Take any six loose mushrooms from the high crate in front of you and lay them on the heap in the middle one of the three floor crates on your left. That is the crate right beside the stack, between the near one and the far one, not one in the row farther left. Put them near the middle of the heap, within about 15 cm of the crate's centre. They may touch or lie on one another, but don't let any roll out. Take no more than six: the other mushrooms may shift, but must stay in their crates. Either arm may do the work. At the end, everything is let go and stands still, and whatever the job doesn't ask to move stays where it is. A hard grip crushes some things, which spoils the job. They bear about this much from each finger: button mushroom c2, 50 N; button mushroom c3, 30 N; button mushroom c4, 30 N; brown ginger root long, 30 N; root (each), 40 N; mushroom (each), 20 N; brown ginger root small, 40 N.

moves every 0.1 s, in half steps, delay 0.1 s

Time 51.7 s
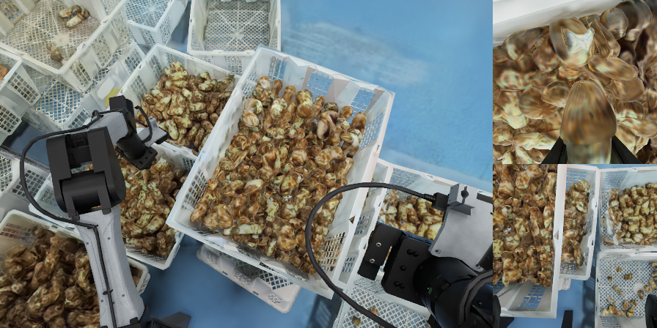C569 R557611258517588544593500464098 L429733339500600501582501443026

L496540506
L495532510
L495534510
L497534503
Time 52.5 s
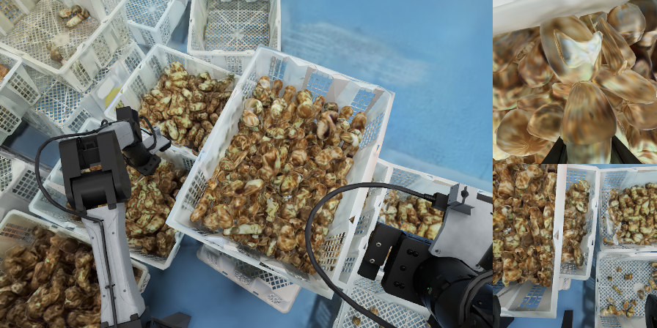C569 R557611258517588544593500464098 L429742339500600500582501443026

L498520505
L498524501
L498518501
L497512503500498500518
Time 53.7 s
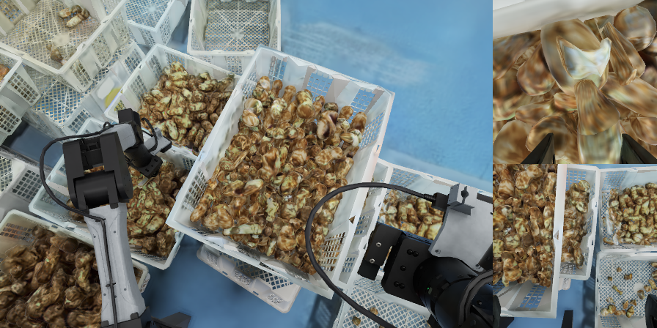C569 R557611258517588544593500464098 L429746339500600501583501444043

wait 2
L500482500
L500464500
L500434500
L501404502
L507362508504498501500
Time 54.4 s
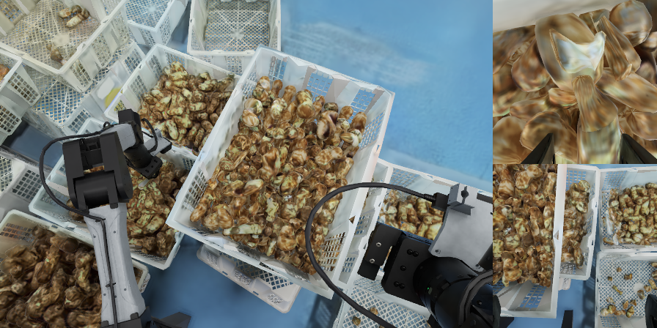C569 R557611258517588544593500464098 L429743336500600497583498444043

L511334519511496502500
L526324518513492502509
L539330509511490502509
L552342496507486502515
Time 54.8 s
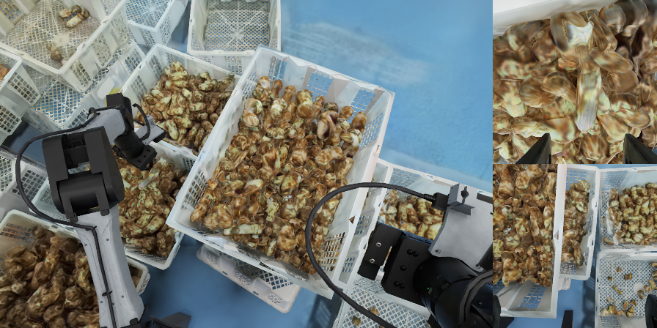C569 R557611258517588544593500464098 L429720338499600500586501448051

L565348491506484500512
L571352489508482499515
L570350487509480501510
L573352484509480501507
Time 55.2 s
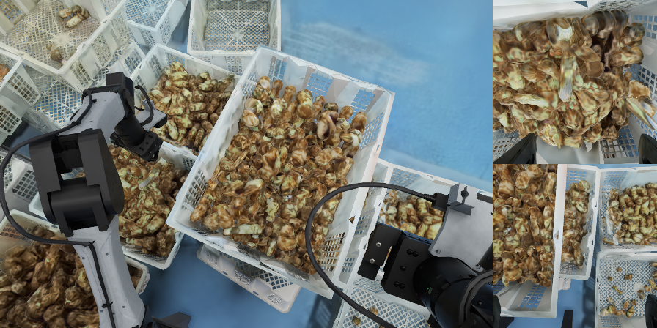C569 R557611258517588544593500464098 L438699337499600500589501455071

L575354483508478499500
L579358484510478498500
L582356492515478499500
L589358493517478500500
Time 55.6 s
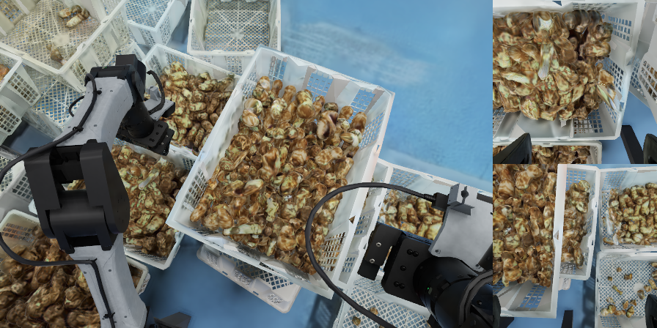C569 R557611258517588544593500464098 L449681333498600497593501464073

L593362492518478498500
L599374485516478498500
L601384480516478496500
L599400479516480496500
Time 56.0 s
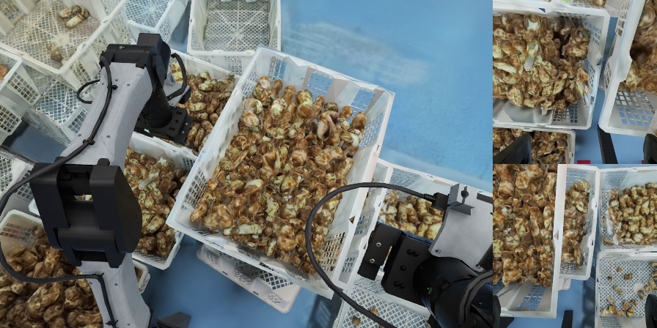C569 R557611258517588544593500464098 L464665331497600500596503473073

L592414479517480494500
L584424478515482495500
L582434474512482493500
L602440469511486490500
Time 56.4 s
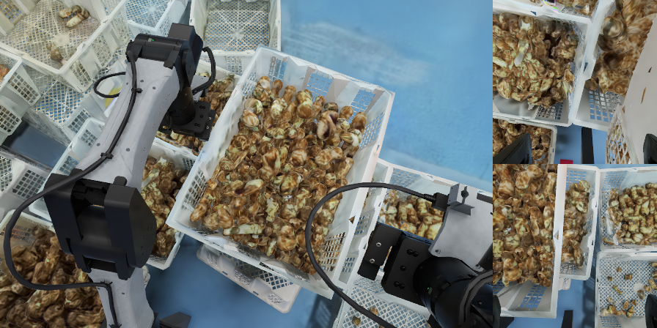C569 R557611258517588544593500464098 L472658331492600504598508483073

L620444463511490483500
L629454457508492480500
L603456462509486484500
L588456468508484487500
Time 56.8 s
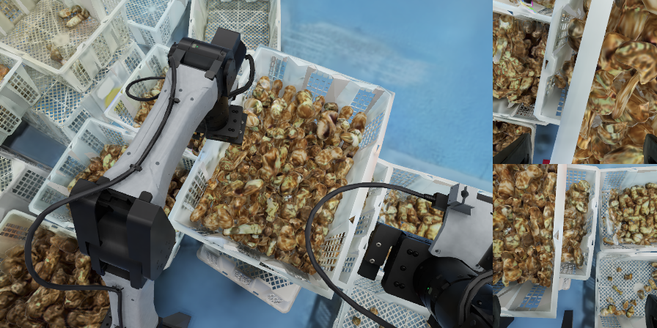C569 R557611258517588544593500464098 L490656326496600505599505486073

L585456469509484488500
L591462469507488489500
L586472467505490490500
L561480474502492493500
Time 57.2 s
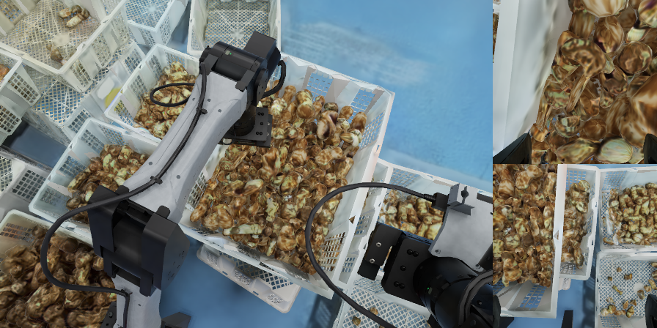C569 R557611258517588544593500464098 L503652323499600509600502492073

L549494476498494494500
L544500480497496497500
L546506479
L543506478
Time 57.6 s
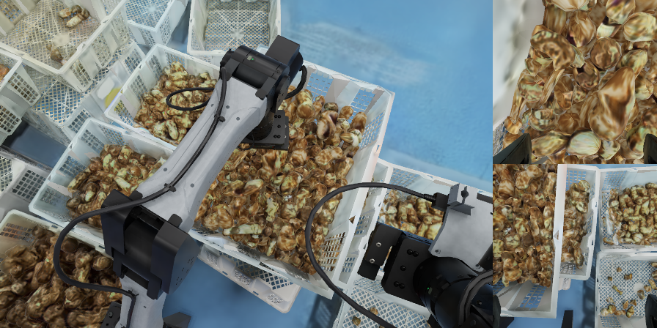C569 R557611258517588544593500464098 L509652321500600509600501495073

L537502480495500498500
L526498484
L523502487
L521506486
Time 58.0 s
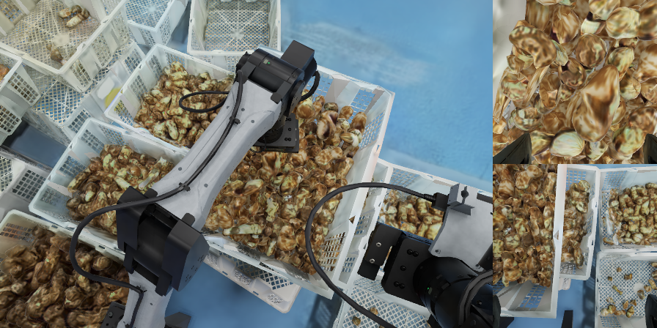C569 R557611258517588544593500464098 L512653321499600508600501497073

L521510482
L521514482
L519516482496504499500
L513516478494504500500
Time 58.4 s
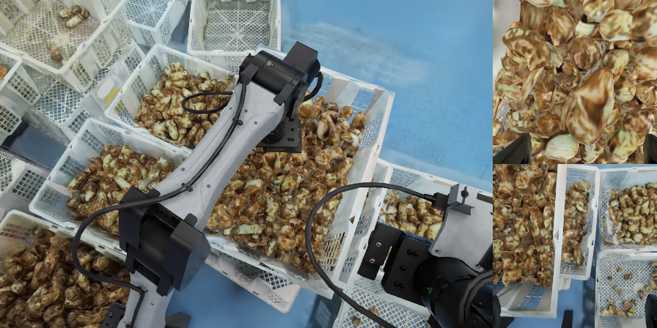C569 R557611258517588544593500464098 L514653321500600509600500497073

L512514481494504500500
L510512481494504500500
L510512481494504500500
L510512481494504500500
L510510481494504500500
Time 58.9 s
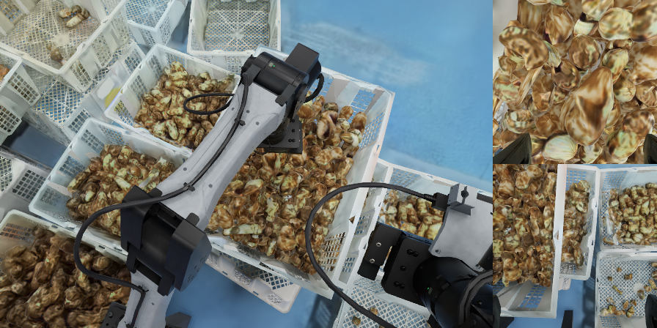C569 R557611258517588544593500464098 L514654320500600509600500497073

L508510482496504499500
L504506488
L502500495
L502492499
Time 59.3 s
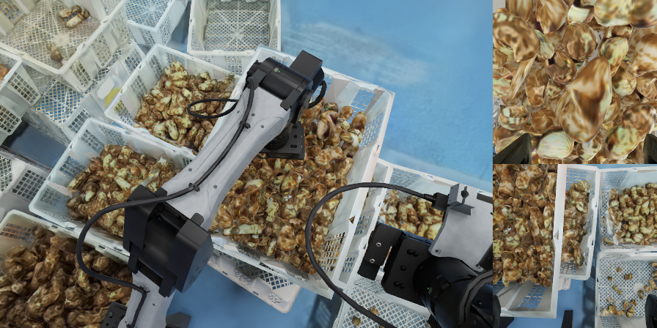C569 R557611258517588544593500464098 L515656318499600506600501495073

L501492502
L501492502
L501492502
L500492500
L501492502
L500494500
L500494500
L500494500
L499494498
L498494501
L497510499498500501500
L498524501497500503500
L497542499493500505500
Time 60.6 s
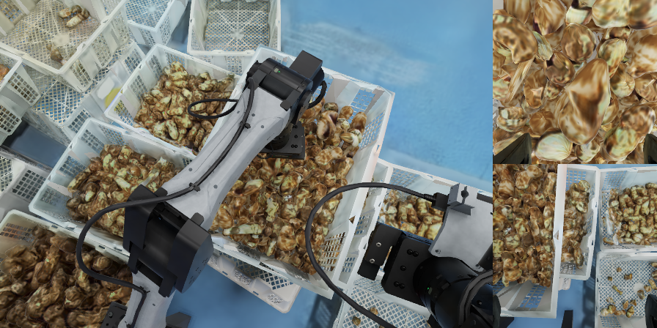C569 R557611258517588544593500464098 L515657318500600506600501495073

L497552499490500508500
L497556497488500509500
L497560499490500508500
L497568499490500508500
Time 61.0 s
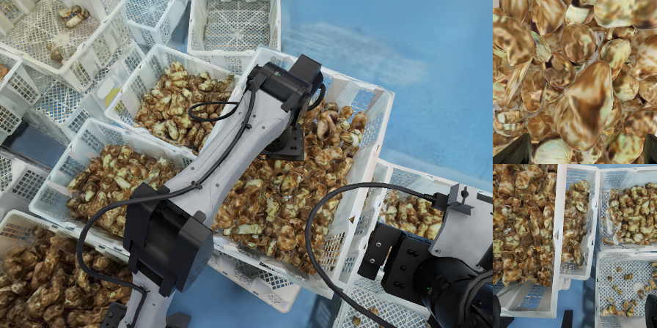C569 R557611258517588544593500464098 L515660318499600506600501495073

L497566497488500509500
L496560495490500508500
L497554497489500506500
L496552495489500506500
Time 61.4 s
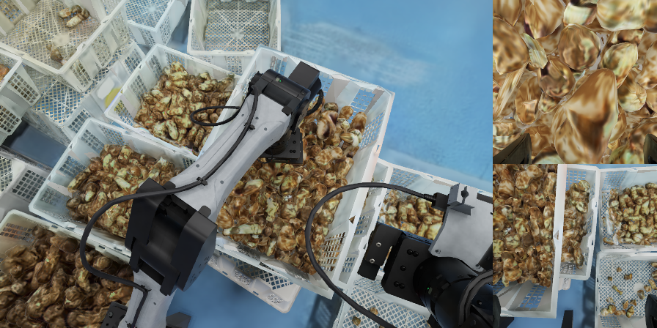C569 R557611258517588544593500464098 L515665318499600504600502495073

L497552497491500505500
L497554497491500505500
L494548496492500507495
L494540496492500507495
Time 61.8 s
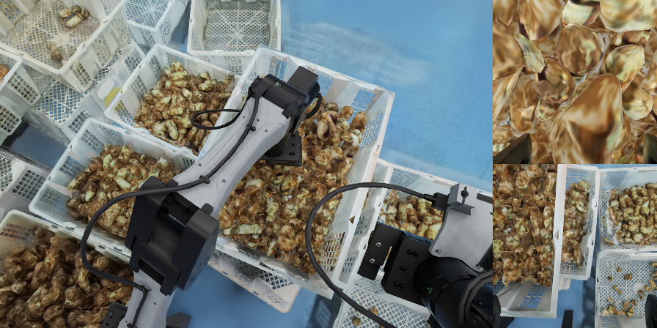C569 R557611258517588544593500464098 L515667318499600504600502495072

L494536496492500507495
L497536497491500505495
L497536497491500505495
L497536497491500505495
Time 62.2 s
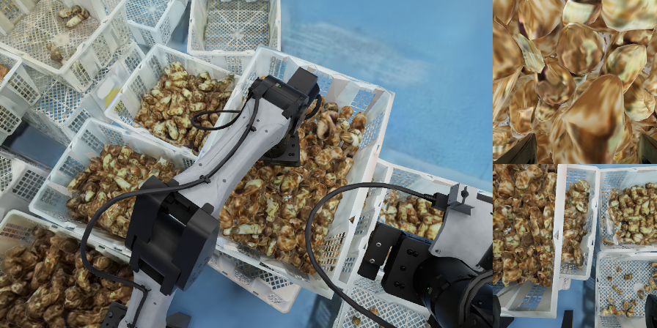C569 R557611258517588544593500464098 L515668318498600504600502495065

L497530497493500505495
L497518499495500504495
L498506501498500501495
L500500500500500500495
